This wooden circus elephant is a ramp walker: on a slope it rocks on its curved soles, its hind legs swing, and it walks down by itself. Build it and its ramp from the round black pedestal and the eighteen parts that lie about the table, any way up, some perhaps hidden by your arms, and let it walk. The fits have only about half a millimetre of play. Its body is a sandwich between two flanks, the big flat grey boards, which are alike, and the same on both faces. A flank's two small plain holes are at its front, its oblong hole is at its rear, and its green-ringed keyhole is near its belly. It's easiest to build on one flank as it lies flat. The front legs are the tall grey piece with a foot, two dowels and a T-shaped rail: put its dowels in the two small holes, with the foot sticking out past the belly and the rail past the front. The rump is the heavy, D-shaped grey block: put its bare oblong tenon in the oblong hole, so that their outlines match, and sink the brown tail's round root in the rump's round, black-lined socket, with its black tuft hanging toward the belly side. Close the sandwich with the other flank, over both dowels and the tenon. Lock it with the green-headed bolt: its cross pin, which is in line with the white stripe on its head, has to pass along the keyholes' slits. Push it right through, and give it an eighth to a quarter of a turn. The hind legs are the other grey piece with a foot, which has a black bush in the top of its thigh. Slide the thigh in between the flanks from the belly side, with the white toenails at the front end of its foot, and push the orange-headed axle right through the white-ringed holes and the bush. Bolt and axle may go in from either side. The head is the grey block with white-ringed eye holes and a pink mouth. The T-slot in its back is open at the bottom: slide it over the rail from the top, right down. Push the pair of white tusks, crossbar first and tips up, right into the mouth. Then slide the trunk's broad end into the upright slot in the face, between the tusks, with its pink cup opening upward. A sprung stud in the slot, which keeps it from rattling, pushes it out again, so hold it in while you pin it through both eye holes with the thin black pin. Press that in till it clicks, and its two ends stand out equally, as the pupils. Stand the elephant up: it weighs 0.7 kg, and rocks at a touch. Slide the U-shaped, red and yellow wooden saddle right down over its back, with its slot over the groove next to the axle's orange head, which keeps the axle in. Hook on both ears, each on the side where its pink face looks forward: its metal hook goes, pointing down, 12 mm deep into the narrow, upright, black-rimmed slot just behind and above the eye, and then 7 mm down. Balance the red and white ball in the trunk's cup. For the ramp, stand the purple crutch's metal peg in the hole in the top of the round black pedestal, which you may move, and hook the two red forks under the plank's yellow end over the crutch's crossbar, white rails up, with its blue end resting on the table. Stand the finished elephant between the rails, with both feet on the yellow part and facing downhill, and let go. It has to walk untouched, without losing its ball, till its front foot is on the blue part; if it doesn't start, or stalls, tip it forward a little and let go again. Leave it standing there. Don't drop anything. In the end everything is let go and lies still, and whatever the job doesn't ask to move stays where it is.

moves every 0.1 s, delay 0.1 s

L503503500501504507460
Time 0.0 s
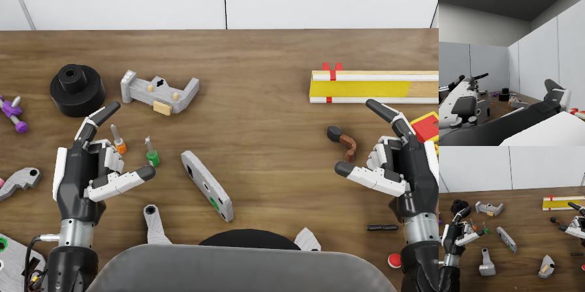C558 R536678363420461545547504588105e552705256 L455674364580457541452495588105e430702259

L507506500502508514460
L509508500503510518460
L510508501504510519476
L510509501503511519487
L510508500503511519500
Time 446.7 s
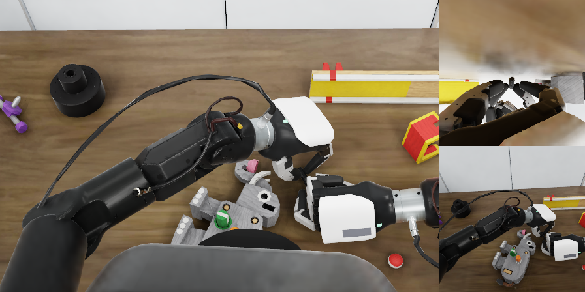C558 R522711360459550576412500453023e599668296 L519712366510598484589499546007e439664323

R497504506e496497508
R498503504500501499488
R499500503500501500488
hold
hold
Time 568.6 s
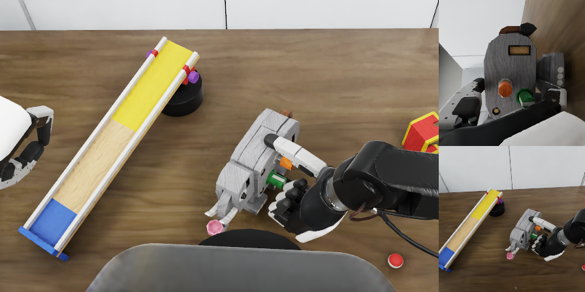C558 R506691362434511575507599491075e589651316 L433652347525587543545450574000e382670272

R496494505503501503490
R495490506503500503490
R496487507504500503490
R496486507504500503490
R495487506504500503490
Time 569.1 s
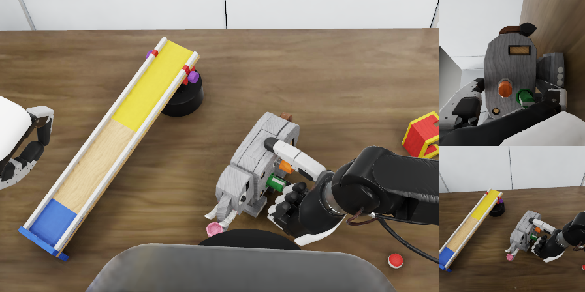C558 R507693362435512575507599490075e589653316 L433652347525587543545450574000e382670272

R495487506504500503490
R496489505503500502490
R497493503
R498496502
R499497501
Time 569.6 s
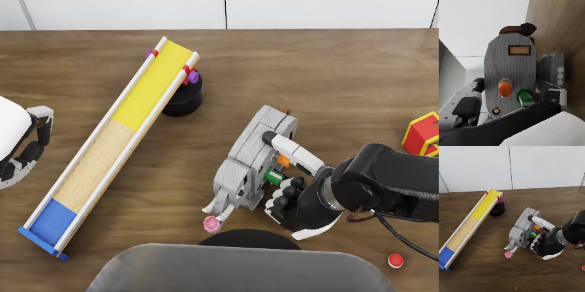C558 R506690363435508575505600493075e589652316 L433652347525587543545450574000e382670272

hold
hold
hold
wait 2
R500505500
R500509500
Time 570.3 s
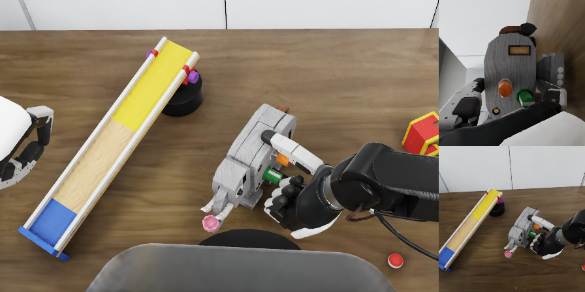C558 R505690363434508575505600494075e588652316 L433652347525587543545450574000e382670272

R500509499
R501512496
R501512496
R500512497
R500513497
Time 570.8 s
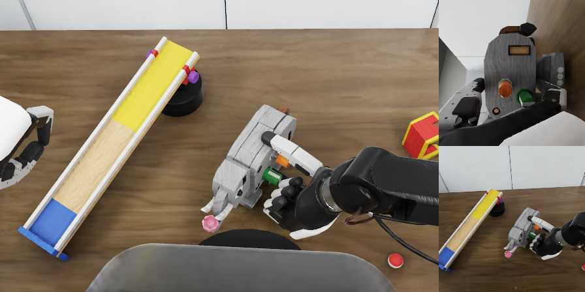C558 R505692364435507576504600495075e588654315 L433652347525587543545450574000e382670272

R500513497
R501512497
R501509497
R500506497
R500505498
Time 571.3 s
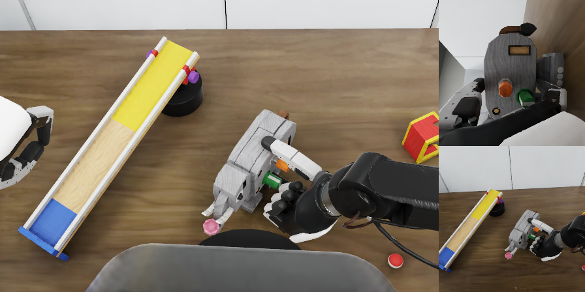C558 R505695364435507576504600495075e588655315 L433652347525587543545450574000e382670272

R500505497
R501505498
R501504498
R501504498
R501504498
R501503498
R501503498
R501503498
R501503499
R501502499
R501502499
hold
R500501499499500500528
R500501500499500500528
R501501500499501500514
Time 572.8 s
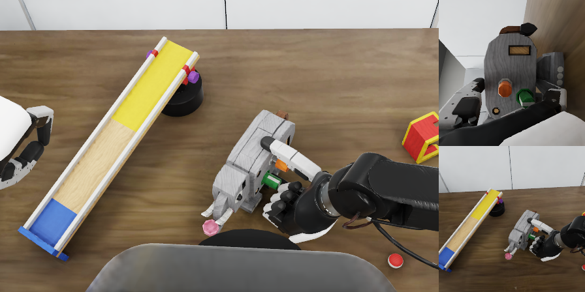C558 R505695363434506575504600495082e588655315 L433652347525587543545450574000e382670272

R501501499499501500505
R500500500
hold
hold
R505499494
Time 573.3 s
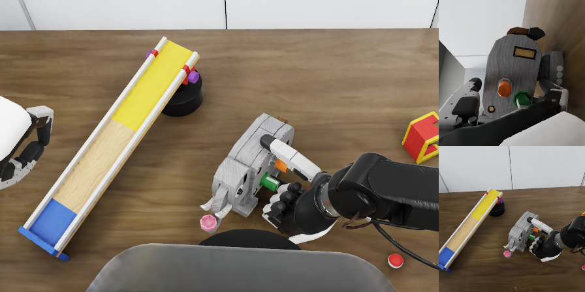C558 R505695363435507575504600494089e588656314 L433652347525587543545450574000e382670272

R509499489
R508500490
R509501492
R509500493
R509499493
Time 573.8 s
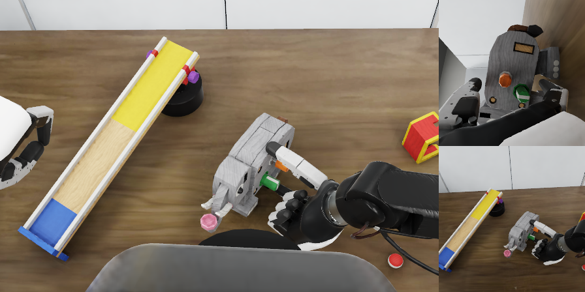C558 R507695359434507575503600494089e591656312 L433652347525587543545450574000e382670272

R508499494
R507500494
R507500494
R507500494
R505499496
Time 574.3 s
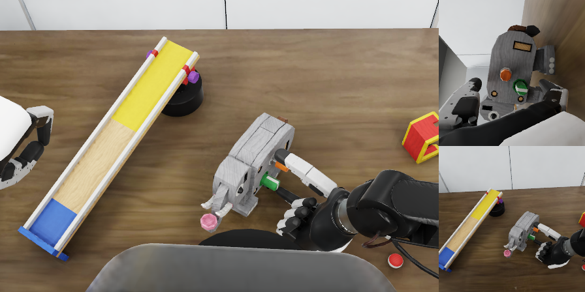C558 R510694356434507575503600494089e594658309 L433652347525587543545450574000e382670272

R503500498
hold
hold
hold
hold
hold
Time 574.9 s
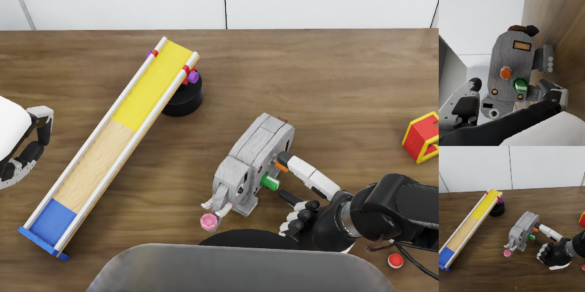C558 R511694355434507575503600494089e594658308 L433652347525587543545450574000e382670272

hold
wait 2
R507494513506502499477
R513488525512503499477
R514488525513504499489
R515486525514504499500
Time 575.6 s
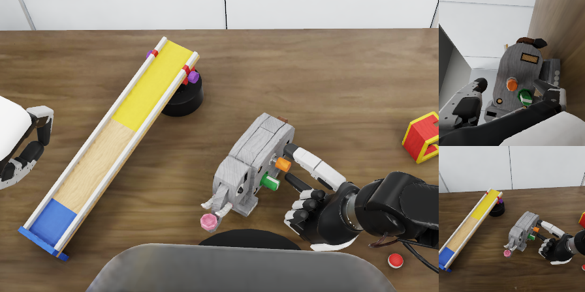C558 R515691362437498578505600506072e596657307 L433652347525587543545450574000e382670272

R515484526515504499500
R513488521511503499500
R514486521513503499500e504508492
R516480525517503498500e504512489
R518478525519503498500
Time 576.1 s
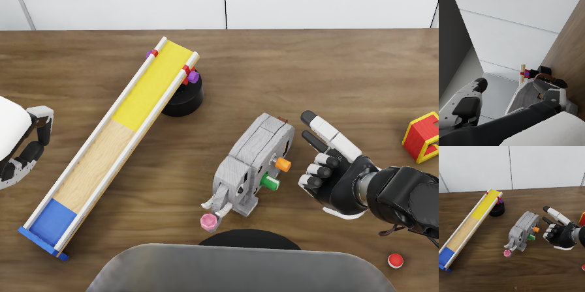C558 R522681374441479578509594532072e598658305 L433652347525587543545450574000e382670272

R517477521519502498500
R515476518519502497500e503511489
R514475516519501496500e501515488
R512475512518501496500
R510476509518500496500
